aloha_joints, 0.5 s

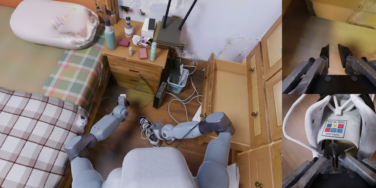R joints 2 60 -99 83 108 -13 13, 361 -74 50, 9 31 -94, 52 -82 -22, 4. L joints 23 -65 37 -65 -76 19 -36, 659 133 150, 67 -3 -74, -4 -100 0, 19. Camera 27 38 1448, 47 -3 -88, -5 -100 1
[0.406, -1.136, 0.638, -1.143, -1.327, 0.338, -0.630, 0.19, 0.033, 1.048, -1.724, 1.443, 1.884, -0.234, 0.235, 0.04]

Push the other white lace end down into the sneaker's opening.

[0.406, -1.136, 0.638, -1.143, -1.327, 0.338, -0.630, 0.20, 0.041, 1.024, -1.727, 1.470, 1.867, -0.215, 0.237, 0.13]
